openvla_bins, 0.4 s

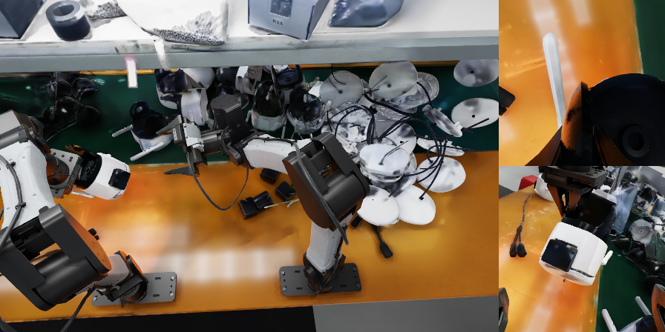R -202 -33 746, -97 23 4, -22 -97 13, 98. L -435 40 758, -12 29 95, 22 -92 31, 17. Camera 829, 1 -51 -86

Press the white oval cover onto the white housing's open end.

128 128 128 128 127 128 255 121 135 131 120 80 161 0
